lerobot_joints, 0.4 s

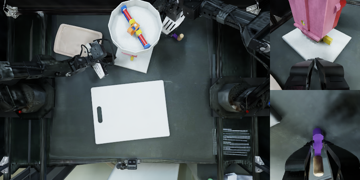R joints -50 29 2 -1 67 -7, 317 -196 23, -10 -11 -99, 76 -65 0, 18. L joints 26 9 51 -5 -27 4, 189 86 48, 37 -73 -58, -89 -45 1, 0. Camera 15 -8 701, 3 -1 -100, 0 -100 1
{"right_j1.pos": -49.8, "right_j2.pos": 28.5, "right_j3.pos": 1.6, "right_j4.pos": -0.7, "right_j5.pos": 67.3, "right_j6.pos": -7.3, "right_grip.pos": 29, "left_j1.pos": 25.6, "left_j2.pos": 9.1, "left_j3.pos": 51.3, "left_j4.pos": -5.5, "left_j5.pos": -26.9, "left_j6.pos": 4.1, "left_grip.pos": 0}

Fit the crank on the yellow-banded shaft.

{"right_j1.pos": -49.2, "right_j2.pos": 23.5, "right_j3.pos": 4.1, "right_j4.pos": -1.9, "right_j5.pos": 68.7, "right_j6.pos": -6.2, "right_grip.pos": 0, "left_j1.pos": 25.6, "left_j2.pos": 9.1, "left_j3.pos": 51.3, "left_j4.pos": -5.5, "left_j5.pos": -26.9, "left_j6.pos": 4.1, "left_grip.pos": 0}
